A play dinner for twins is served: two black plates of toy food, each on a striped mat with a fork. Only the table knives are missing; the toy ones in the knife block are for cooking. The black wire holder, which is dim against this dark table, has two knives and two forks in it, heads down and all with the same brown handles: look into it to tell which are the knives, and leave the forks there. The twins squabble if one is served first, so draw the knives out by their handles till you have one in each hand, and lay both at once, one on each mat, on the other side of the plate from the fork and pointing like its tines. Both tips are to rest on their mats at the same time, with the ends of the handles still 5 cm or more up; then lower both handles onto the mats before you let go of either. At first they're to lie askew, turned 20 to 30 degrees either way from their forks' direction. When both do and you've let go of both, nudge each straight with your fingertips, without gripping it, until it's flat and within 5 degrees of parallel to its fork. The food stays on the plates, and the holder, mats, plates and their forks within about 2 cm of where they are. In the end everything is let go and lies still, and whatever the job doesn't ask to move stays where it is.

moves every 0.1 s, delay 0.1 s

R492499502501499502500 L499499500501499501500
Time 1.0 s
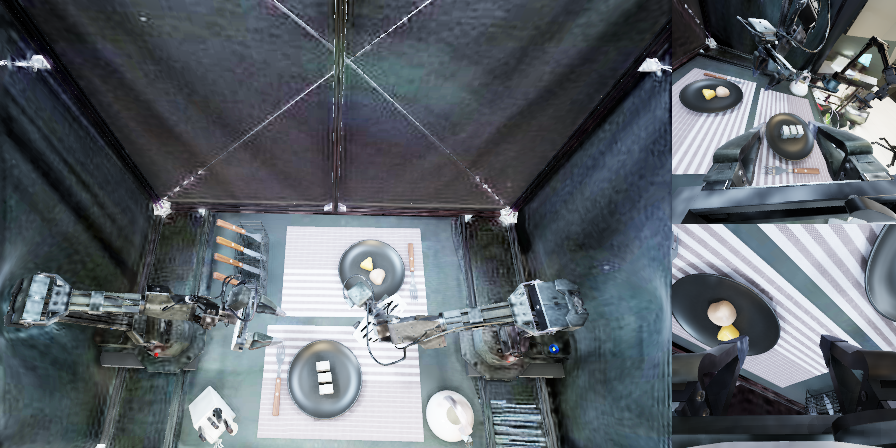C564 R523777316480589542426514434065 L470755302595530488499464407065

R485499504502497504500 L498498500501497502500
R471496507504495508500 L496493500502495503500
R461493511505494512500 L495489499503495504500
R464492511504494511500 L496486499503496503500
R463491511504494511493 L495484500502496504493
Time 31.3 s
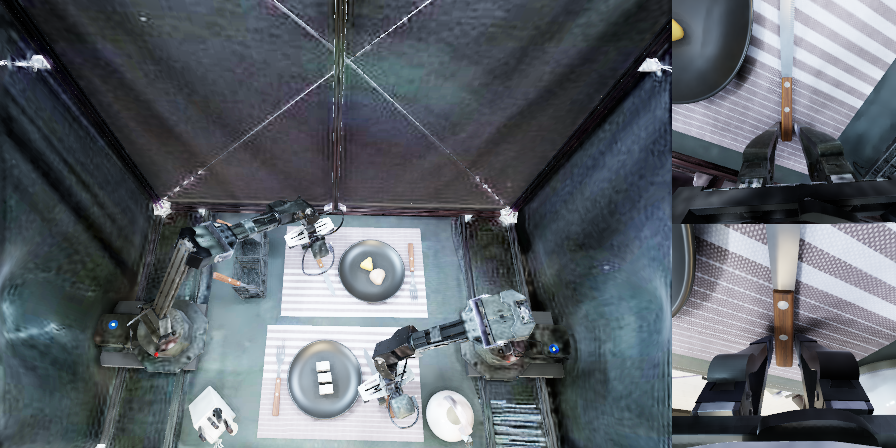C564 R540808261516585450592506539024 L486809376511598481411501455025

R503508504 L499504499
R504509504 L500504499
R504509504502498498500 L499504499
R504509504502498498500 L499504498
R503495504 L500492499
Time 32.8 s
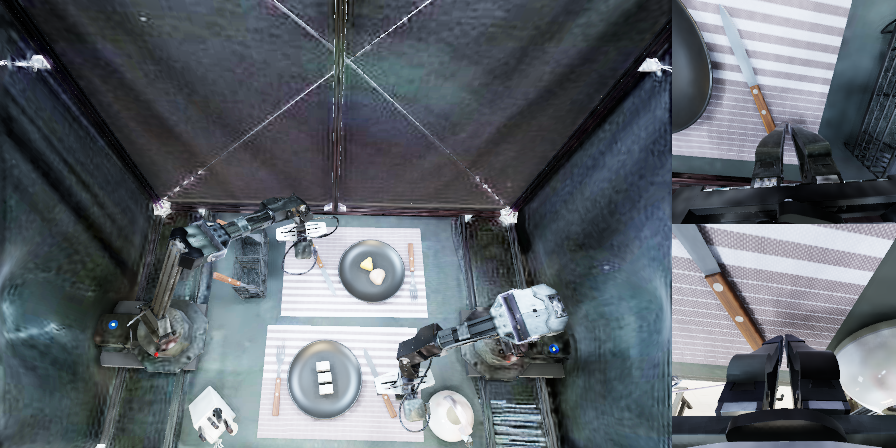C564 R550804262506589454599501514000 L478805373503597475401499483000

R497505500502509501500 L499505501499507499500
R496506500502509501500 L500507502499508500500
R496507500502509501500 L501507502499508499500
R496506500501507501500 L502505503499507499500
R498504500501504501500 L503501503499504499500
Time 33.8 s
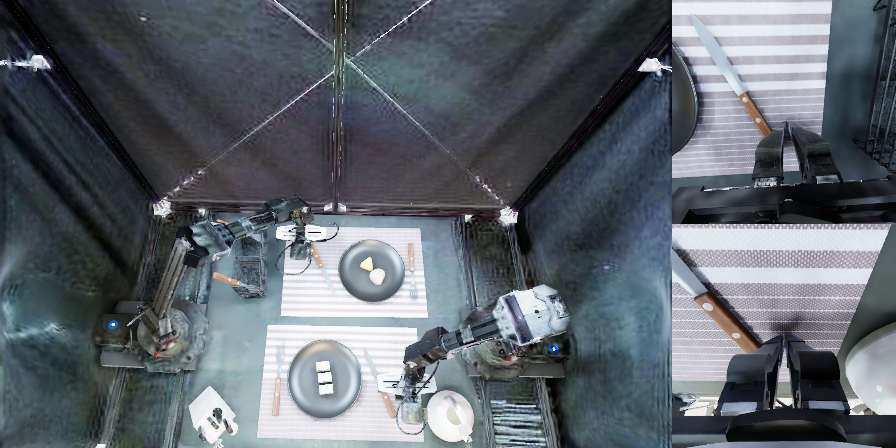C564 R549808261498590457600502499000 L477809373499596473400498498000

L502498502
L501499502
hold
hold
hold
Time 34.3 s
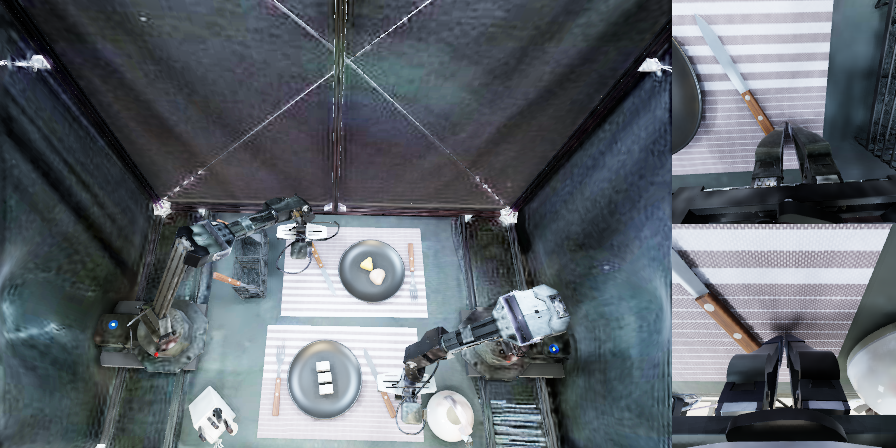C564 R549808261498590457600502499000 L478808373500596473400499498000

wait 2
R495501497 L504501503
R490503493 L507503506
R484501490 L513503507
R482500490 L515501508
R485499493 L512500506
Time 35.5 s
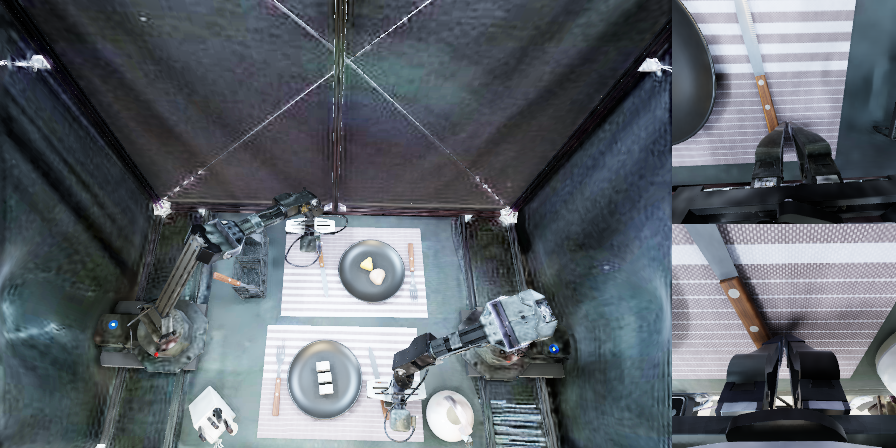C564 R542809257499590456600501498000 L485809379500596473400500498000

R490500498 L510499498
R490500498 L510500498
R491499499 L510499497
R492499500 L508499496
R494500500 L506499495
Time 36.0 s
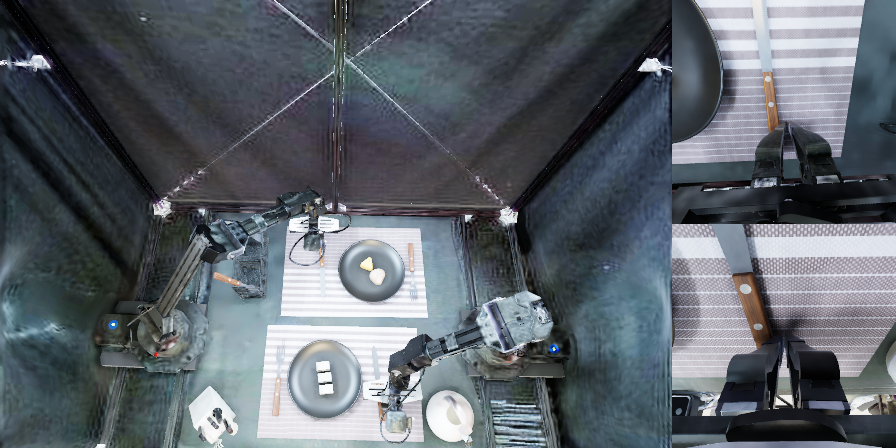C564 R540809257499590456600501498000 L487809380500596473400499498000

R495499501 L505499496
R495499502 L504499496
R495499501 L504500495
R495499501 L504499495
R496499501 L504499495
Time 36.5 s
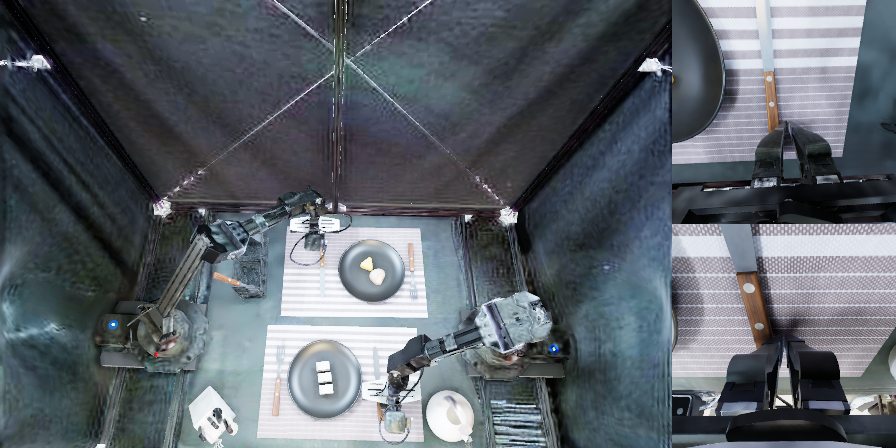C564 R539809256499590456600501499000 L488809380500596473400499498000

R498500501 L503499497
R498500501 L502499499
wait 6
R503499502 L497498498
R507498504 L493499496
R512486505 L489486494
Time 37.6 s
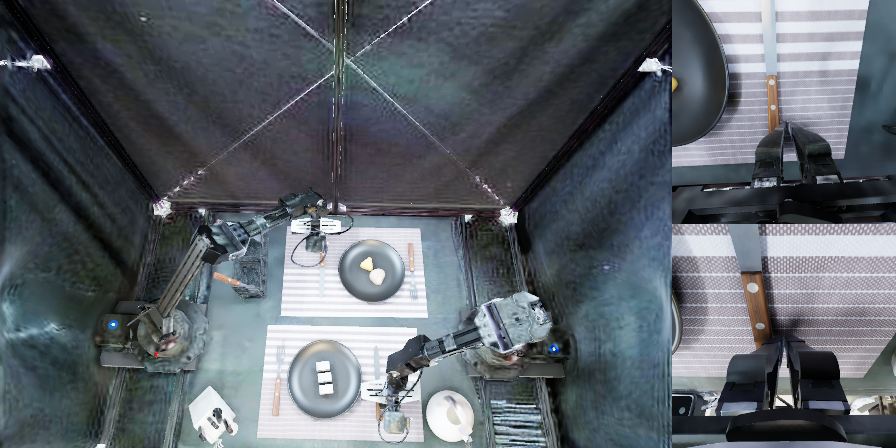C564 R538809257498590457600502499000 L488809378500596473400500498000

R514474507 L486474493
R515460507500500499530 L486457493500500499530
R516453508500500499530 L485449491500501499530
R516454508500500499540 L484450492500500500540
R514456507500500500539 L485454492500500500539
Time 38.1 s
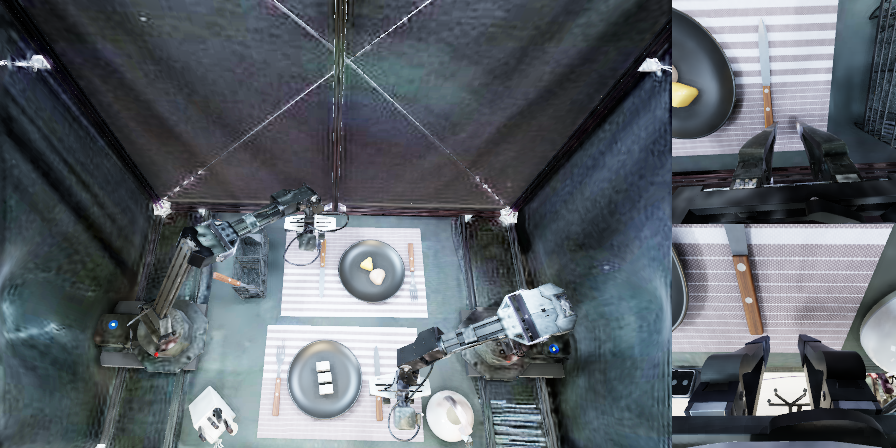C564 R543795259498590457600501499031 L484796375500596473400500499032

R508472505500500500527 L488471496500499500526
R503485502499500500511 L492486498500499500510
R500494500 L494496500
R499496500 L495498501
R500496499 L495498501
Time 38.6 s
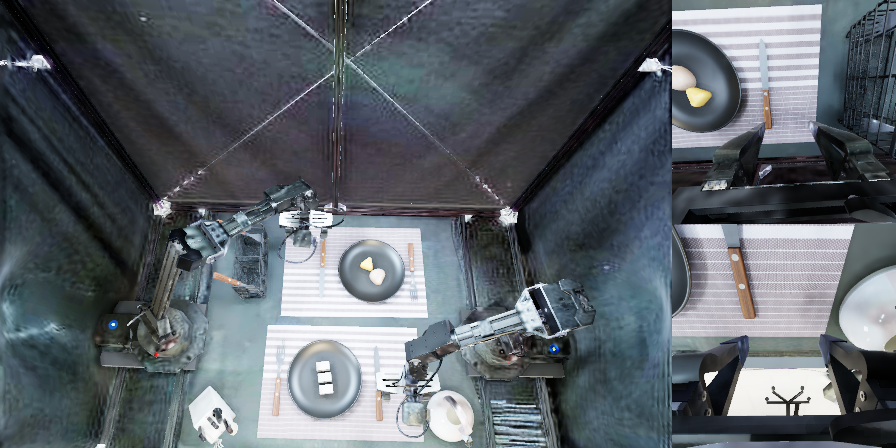C564 R546787261499590457600501500063 L482787373501596473400500499064

R500496499 L496497501
R500498500 L497498501
R500499499 L498498501
hold
hold
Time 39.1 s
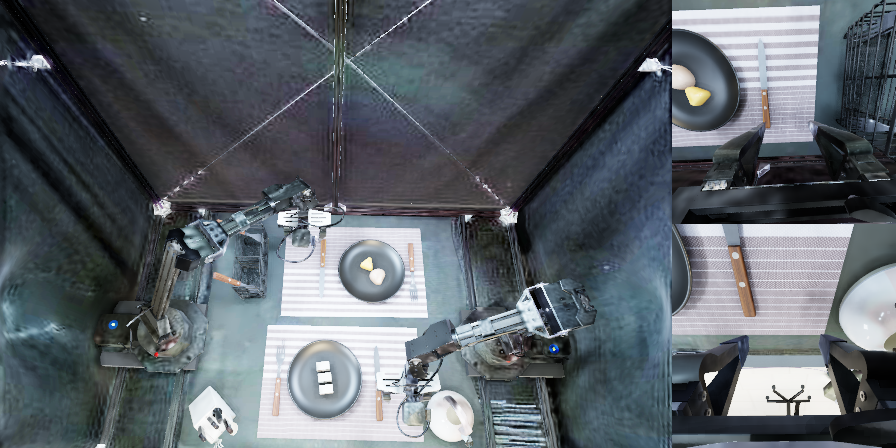C564 R547786261499590457600501499064 L481786373501596473400500498064

hold
hold
hold
hold
hold
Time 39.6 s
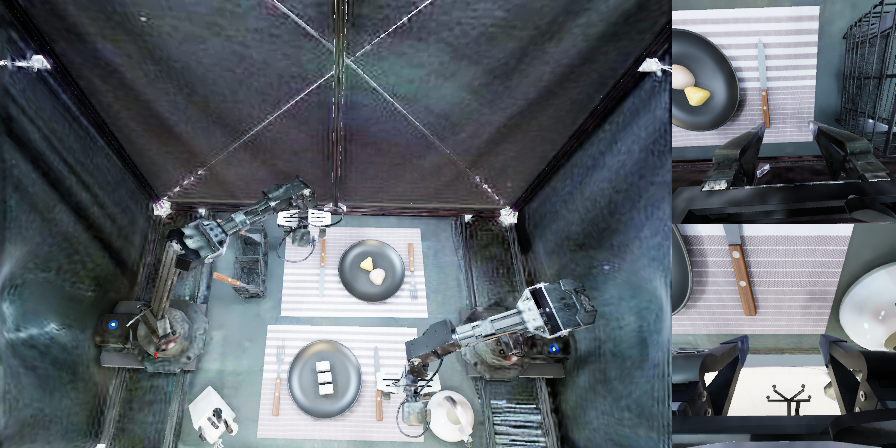C564 R546786261499590457600501499064 L481786374501596473400500498064

hold
hold
hold
hold
hold
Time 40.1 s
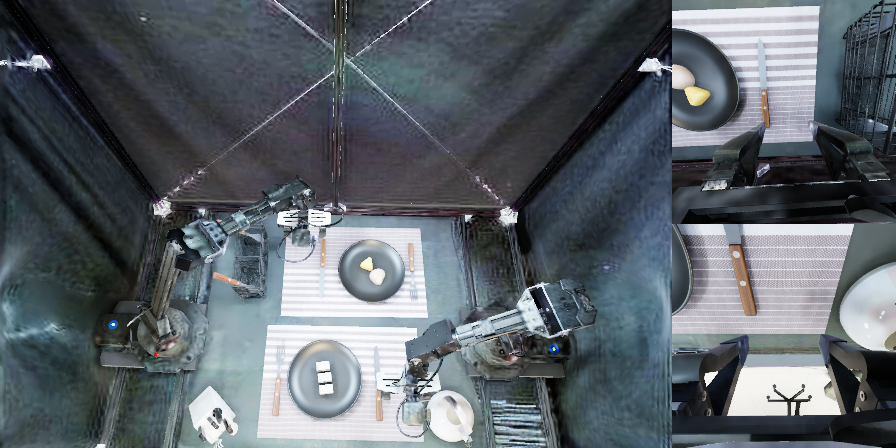C564 R546786261499590456600501499064 L481786374501596473400500498064

hold
hold
hold
hold
hold
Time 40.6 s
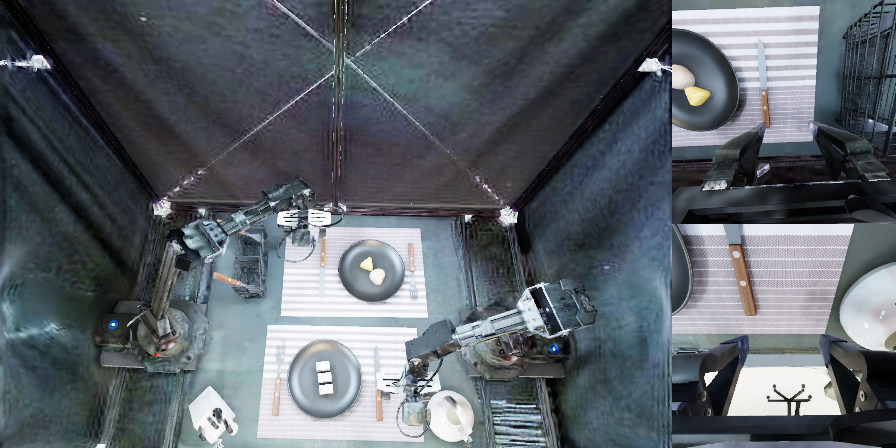C564 R546786261499590456600501499064 L481786374501596473400500498064

done
